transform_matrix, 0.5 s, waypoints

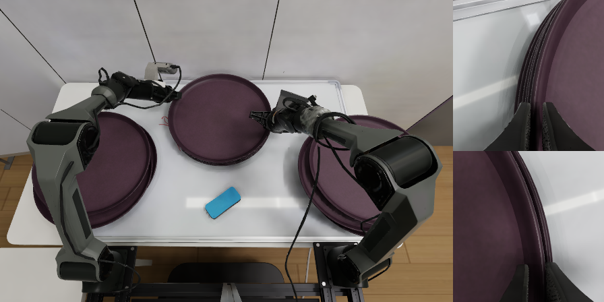R 413 -153 72, 44 7 -90, -25 -95 -20, 10. L 536 168 71, 43 -51 -75, -39 -85 35, 6. Camera -1 -2 761, 42 -1 -91, -2 -100 0
right matrix: 0.863 -0.253 0.437 0.413 -0.312 -0.948 0.068 -0.153 0.397 -0.195 -0.897 0.072; gripper: 0.010
left matrix: 0.815 -0.393 0.426 0.536 -0.143 -0.849 -0.509 0.168 0.562 0.354 -0.747 0.071; gripper: 0.006

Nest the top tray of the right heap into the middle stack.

right matrix: 0.853 -0.261 0.451 0.420 -0.324 -0.944 0.066 -0.156 0.408 -0.203 -0.890 0.075; gripper: 0.000
left matrix: 0.821 -0.378 0.428 0.537 -0.126 -0.851 -0.510 0.168 0.557 0.365 -0.746 0.076; gripper: 0.000
